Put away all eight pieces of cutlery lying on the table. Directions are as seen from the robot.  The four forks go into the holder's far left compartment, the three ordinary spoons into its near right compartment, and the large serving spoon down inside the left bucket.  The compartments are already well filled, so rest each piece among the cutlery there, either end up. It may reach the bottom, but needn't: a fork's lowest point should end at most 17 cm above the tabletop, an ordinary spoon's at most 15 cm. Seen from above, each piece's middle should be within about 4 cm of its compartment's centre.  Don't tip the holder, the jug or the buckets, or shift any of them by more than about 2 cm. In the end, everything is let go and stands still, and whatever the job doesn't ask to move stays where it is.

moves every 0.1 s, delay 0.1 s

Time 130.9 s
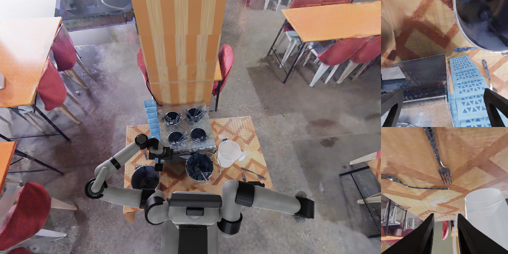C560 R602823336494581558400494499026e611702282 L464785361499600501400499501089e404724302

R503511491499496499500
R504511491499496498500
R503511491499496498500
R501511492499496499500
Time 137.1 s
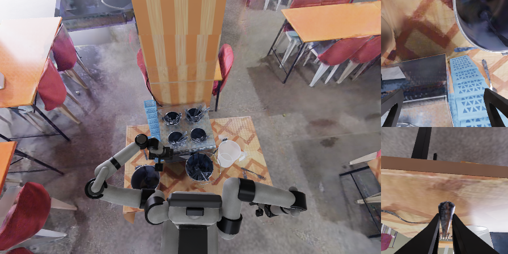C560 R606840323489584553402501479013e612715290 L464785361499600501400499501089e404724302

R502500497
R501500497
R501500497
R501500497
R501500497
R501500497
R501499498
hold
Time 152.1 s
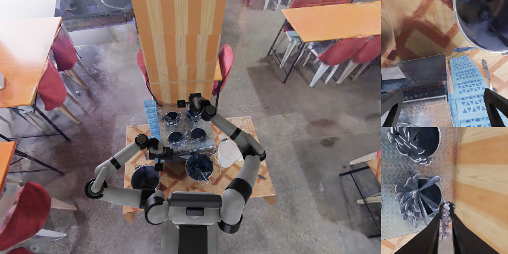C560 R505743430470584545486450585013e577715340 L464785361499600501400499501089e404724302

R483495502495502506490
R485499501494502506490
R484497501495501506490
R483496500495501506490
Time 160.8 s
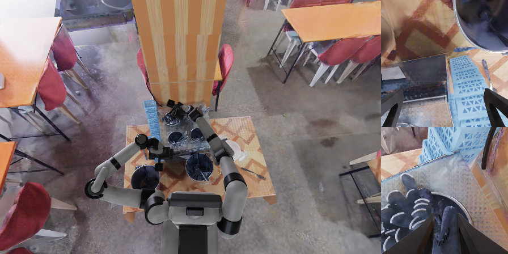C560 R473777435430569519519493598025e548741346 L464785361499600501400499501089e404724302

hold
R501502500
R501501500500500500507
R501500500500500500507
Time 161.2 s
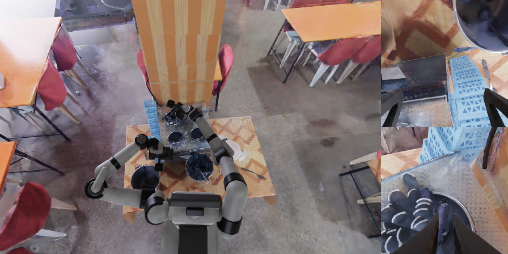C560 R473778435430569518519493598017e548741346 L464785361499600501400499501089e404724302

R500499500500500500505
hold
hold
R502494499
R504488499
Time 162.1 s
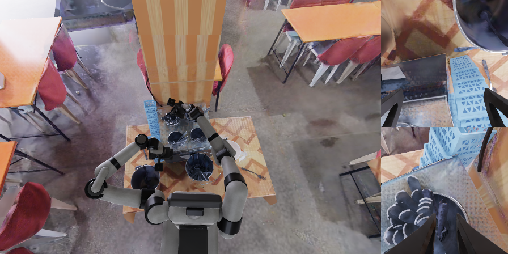C560 R474773434430569519519493598022e550740346 L464785361499600501400499501089e404724302

R506483499
R505485498
R509489499501499498500
R513492498502499497500
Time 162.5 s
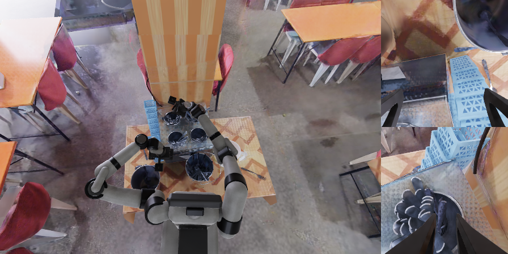C560 R476768434431570519518492598022e553738346 L464785361499600501400499501089e404724302

R516493498502499497500
R516493499502499497500
R515493499502499497500
R514492498502498497500
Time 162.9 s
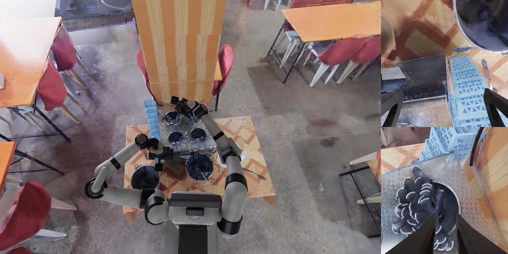C560 R482765433434572520516488598022e557737346 L464785361499600501400499501089e404724302

R515492498502498497500
R514492498502499497500
R514494498502499496500
R514496497502498496500
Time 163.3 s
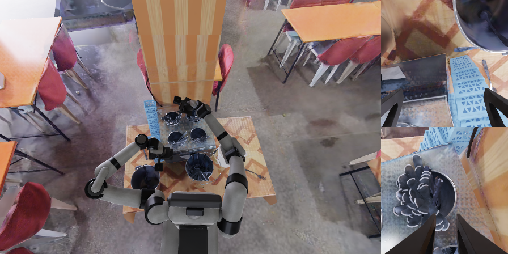C560 R487763433437574522514484598022e562736345 L464785361499600501400499501089e404724302

R516497497502498496500
R518498498502499496500
R517497498503499496500
R516497498503498496500
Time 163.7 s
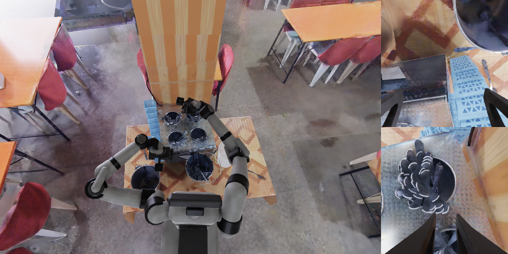C560 R493763432441577523512480597022e567735344 L464785361499600501400499501089e404724302

R516497498503498496500
R516497498503498496500
R516497498503498496500
R516498498503498495500
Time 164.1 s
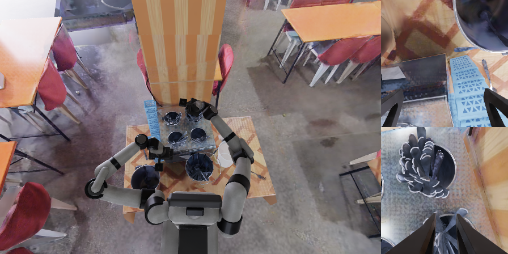C560 R499762431444579524508476597022e572734342 L464785361499600501400499501089e404724302

R517499498503499495500
R516499498503499496500
R517499498503498496500
R517500498503498495500
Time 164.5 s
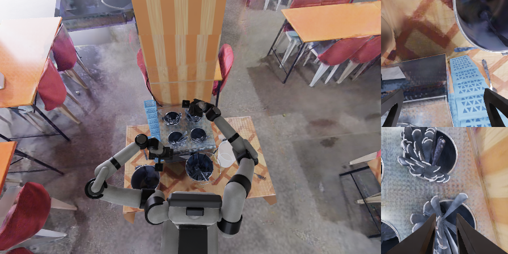C560 R504762430448581526505472596022e576733341 L464785361499600501400499501089e404724302

R517501497502499495500
R516499498502499496500
R516498498503498496493
R516500497503498495493
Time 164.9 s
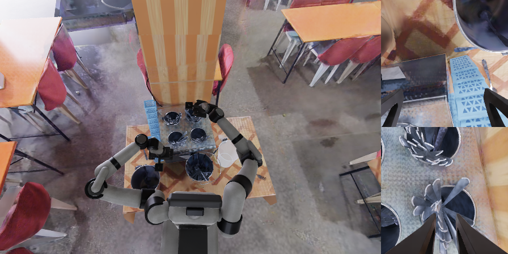C560 R510763429452583528502469595021e580732339 L464785361499600501400499501089e404724302

R516501496503498495500
R516500497503499495500
R517500498503499496500
R517501498502499496500e510501494
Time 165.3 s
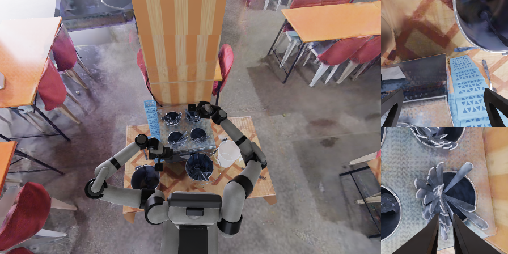C560 R516764427457585530498466594015e585730336 L464785361499600501400499501089e404724302

R517501497502499496500
R515502496502498496500
R516503497502499496500
R517503497502499496500
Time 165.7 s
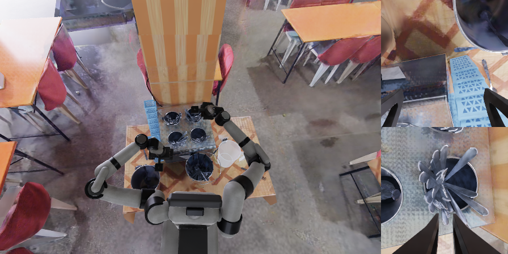C560 R522764426461586532495463593015e588730334 L464785361499600501400499501089e404724302

R516504496502499495500
R516505496502499495500
R516504496502499496500
R516503496502498496500
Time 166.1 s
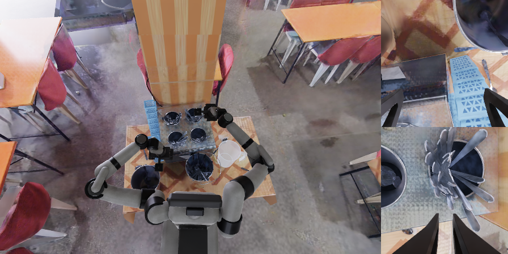C560 R528765425465588534491461592015e592729331 L464785361499600501400499501089e404724302

R516504497503499496500
R515504497502499496500
R515504496502499496493
R516504496502499496493
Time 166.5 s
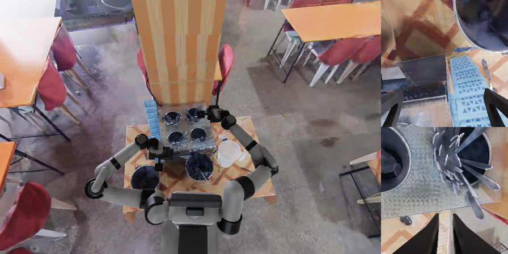C560 R533766423469588535487459590013e595727328 L464785361499600501400499501089e404724302

R515505496502499496500
R516505496502499496500
R515505496502499496500
R516504496502499496500
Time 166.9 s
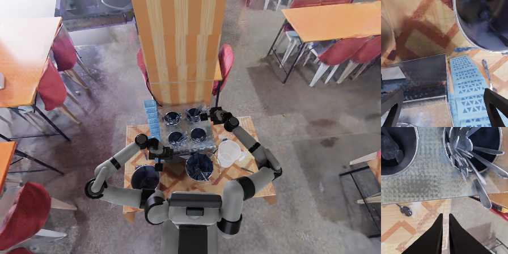C560 R539768422474589537484458589006e598726325 L464785361499600501400499501089e404724302

R515505496502499496500
R514505496502499496500
R514505496502498496500
R514505496502498496500
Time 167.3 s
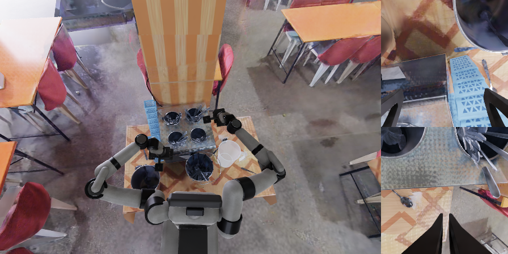C560 R544770420478589539480457588006e601725322 L464785361499600501400499501089e404724302

R516505496502499496500
R515506495502499496500
R515506495502499496500
R515506495501499496500
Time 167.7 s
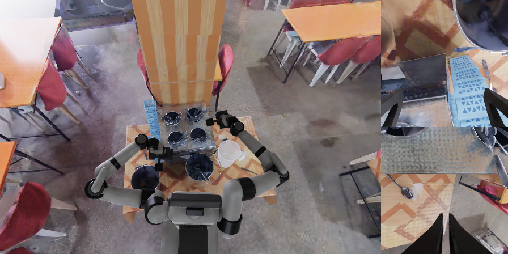C560 R550772418482590541476456587006e604723319 L464785361499600501400499501089e404724302

R514505495501499496500
R513505495502499497500
R513505495502498497493
R515506494501499496493
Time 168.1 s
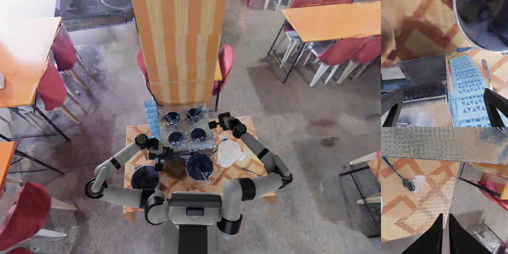C560 R555774416485590542473456585003e606722316 L464785361499600501400499501089e404724302

R515506494501499496500
R513506495502498497500e506501491
R514506495502498497500e506501491
R515507494501499496500
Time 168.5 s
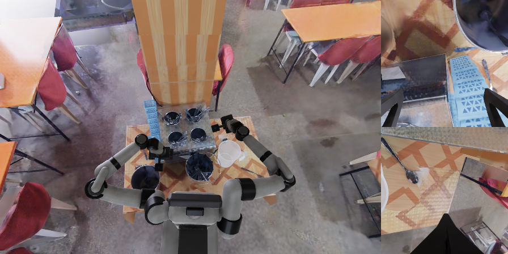C560 R560777414489590543469456584000e608721313 L464785361499600501400499501089e404724302

R515505495501499496500
R512503496502499497500
R512506494501499497500
R513507493501498497500
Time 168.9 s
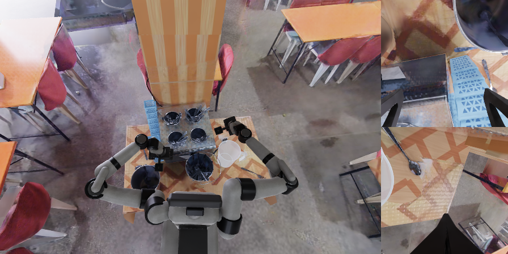C560 R566778412493589544466456583000e610720310 L464785361499600501400499501089e404724302

R514506494501498497500
R514506494501499496500
R513506493501499496500
R512506493501498497500
